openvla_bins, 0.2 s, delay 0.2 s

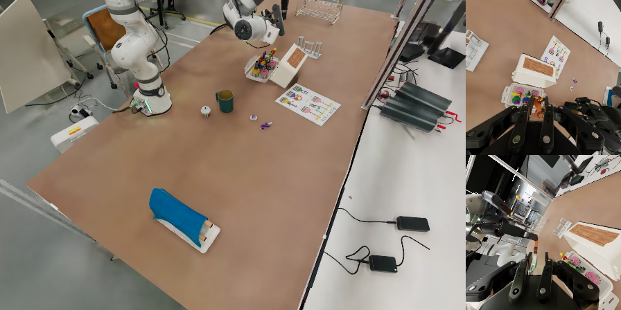R 198 -630 1125, 46 -47 75, 32 88 35, 34. L 258 -700 1169, 4 87 50, -23 49 -84, 29. Camera 858, -3 -59 -81

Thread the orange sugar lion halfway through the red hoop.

128 128 129 128 128 128 98 130 131 125 125 125 125 82
